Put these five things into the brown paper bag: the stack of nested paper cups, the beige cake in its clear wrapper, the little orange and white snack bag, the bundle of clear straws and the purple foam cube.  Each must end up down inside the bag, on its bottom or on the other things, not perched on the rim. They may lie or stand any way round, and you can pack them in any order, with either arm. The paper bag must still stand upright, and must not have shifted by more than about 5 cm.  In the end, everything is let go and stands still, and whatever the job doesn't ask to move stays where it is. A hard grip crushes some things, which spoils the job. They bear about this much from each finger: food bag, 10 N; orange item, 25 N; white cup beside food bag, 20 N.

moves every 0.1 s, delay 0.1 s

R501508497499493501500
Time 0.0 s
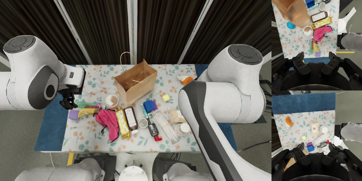C567 R562647297500600498497498400085e559562180 L436646304501600498497498400085e434561187

R502516493498485503500
R504524490497478504500
R504530488497475505500
R504532488497474505500
R504533488497473505500
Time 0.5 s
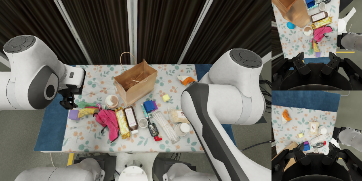C567 R563653294496600494519495402085e561561181 L436646304501600498497498400085e434561187

R504532489497473504500
R504532489498473504500
R504532490498473505500
R504532489498473505500
R504532489497473505500
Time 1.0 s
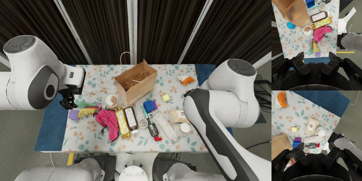C567 R564662290493599489546493412085e565560184 L436646304501600498497498400085e434561187

R504532489497473505500
R504532489497472505500
R504532489498472504500
R504532489498473504500
R503532489498473505500
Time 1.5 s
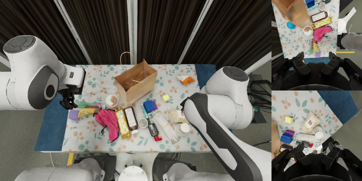C567 R566673285492598481575493434085e569558189 L436646304501600498497498400085e434561187

R503532489497473505500
R504532489497473505500
R504531490497474504500
R504528491498477504500
R503524492498480503500
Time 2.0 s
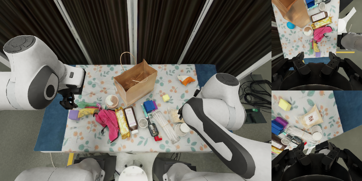C567 R568682282493597475591496458085e571557195 L436646304501600498497498400085e434561187

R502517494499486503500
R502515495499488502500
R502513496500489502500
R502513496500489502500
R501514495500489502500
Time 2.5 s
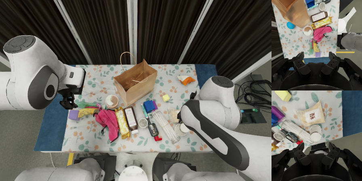C567 R569687280494596472597498474085e571555201 L436646304501600498497498400085e434561187

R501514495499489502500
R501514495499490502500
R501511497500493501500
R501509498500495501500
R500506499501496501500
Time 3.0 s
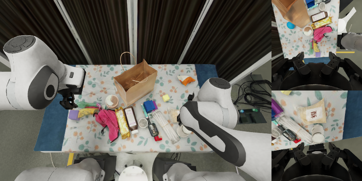C567 R569689278495595470598499482085e571555203 L436646304501600498497498400085e434561187

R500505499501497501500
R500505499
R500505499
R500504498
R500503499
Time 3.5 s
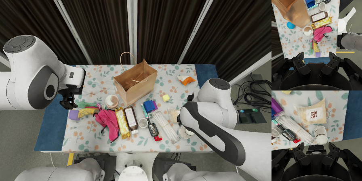C567 R569691278495596471599500484085e571555204 L436646304501600498497498400085e434561187

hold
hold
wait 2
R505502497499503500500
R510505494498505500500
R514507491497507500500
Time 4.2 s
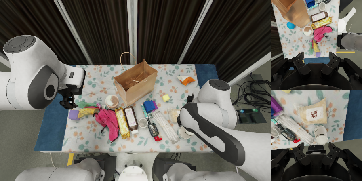C567 R570691278494595471599501484085e572555205 L436646304501600498497498400085e434561187

R517509490497509500500
R515508491497508499500
R512507494498506499500
R507506496499504499500
R504505498
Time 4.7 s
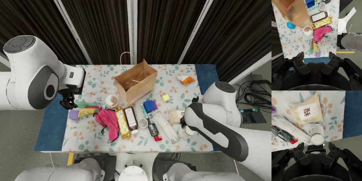C567 R574694275492594468597500477085e572554207 L436646304501600498497498400085e434561187

R503510498
R502514499
R502513499
R502513498499501500480
R501512499499501500480
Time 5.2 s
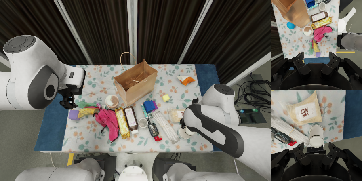C567 R575698275493595469597500476081e571554211 L436646304501600498497498400085e434561187

R500512500499501500484
R499511500499501500493
R498509500
R497509501
R497509501
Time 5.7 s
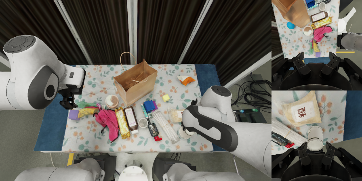C567 R575702275494595468597498476065e570554216 L436646304501600498497498400085e434561187

R497508501
R496506501
R496504500
R496502501
R496501501
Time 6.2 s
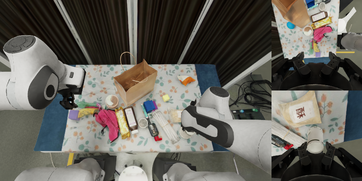C567 R576704274495594468597497477065e569554219 L436646304501600498497498400085e434561187

R496500501500502502500
R496500501500502502500
R497500501500501502491
R498500501500501501491
R499500501500500501495
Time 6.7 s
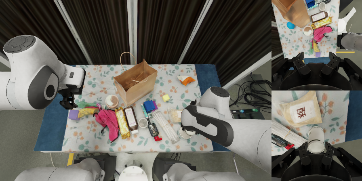C567 R575704275493594468597499475056e569554219 L436646304501600498497498400085e434561187

hold
hold
hold
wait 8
R500477501
R500454501
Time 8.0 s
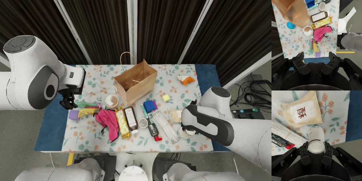C567 R575704275492594468597500475056e570554218 L436646304501600498497498400085e434561187

R500431500
R501416500
R504410498503502497500
R506409495503503496500
R507412494502502495500
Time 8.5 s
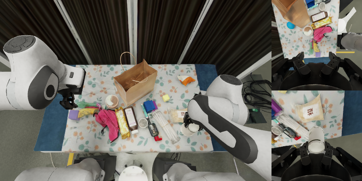C567 R572682277489593466597503477056e572556200 L436646304501600498497498400085e434561187

R508415494502502495500
R504425501502500496500
R499433509501499497500
R492448519501496498500
R487460526500493499500
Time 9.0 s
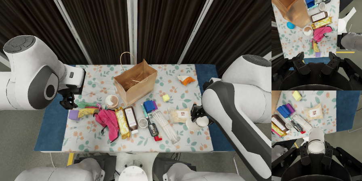C567 R571655280489595470598505480056e574561184 L436646304501600498497498400085e434561187

R488471527499492499500
R488479530498491499500
R488484533498490500500
R487485537498489500500
R493489529498492499500
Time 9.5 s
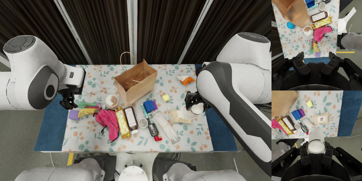C567 R563647291489595472599509493056e575558192 L436646304501600498497498400085e434561187

R493489532499492499500
R491489534500491500500
R488487539501490501500
R492489531501493500500
R492489534501492500500
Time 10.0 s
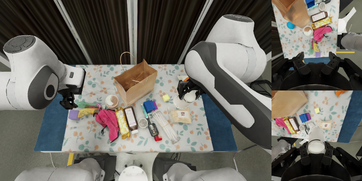C567 R556644303490595472599512507056e572555205 L436646304501600498497498400085e434561187

R492489536501491501500
R489487541502490502500
R494489533501493501500
R493490534501493501500
R492489536501492501500
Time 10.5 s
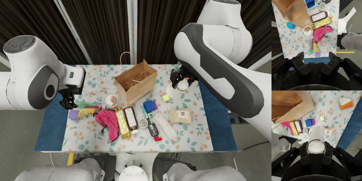C567 R550641316490596473597516520056e568553217 L436646304501600498497498400085e434561187

R489487541502490502500
R493489533501493500500
R492489534501492500500
R491489536500491501500
R489486540500490502500
